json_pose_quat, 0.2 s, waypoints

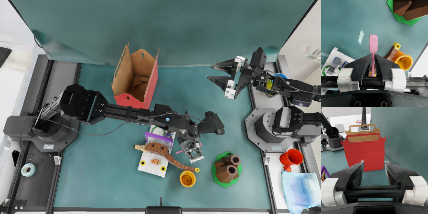R 123 -180 273, 37 91 -17, 93 -38 0, 42. L -104 -104 107, -9 -19 -98, -93 -34 15, 4. Camera -304 -1 906, 42 1 -91, 0 -100 -1
{"right": {"position": [0.123, -0.180, 0.273], "rotation": [0.361, -0.635, -0.425, -0.534], "gripper": 0.042}, "left": {"position": [-0.104, -0.104, 0.107], "rotation": [0.104, 0.818, -0.565, 0.017], "gripper": 0.004}}

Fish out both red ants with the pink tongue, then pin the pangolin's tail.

{"right": {"position": [0.120, -0.180, 0.273], "rotation": [0.364, -0.634, -0.427, -0.532]}, "left": {"position": [-0.094, -0.093, 0.154], "rotation": [0.129, 0.814, -0.566, 0.034], "gripper": 0.000}}
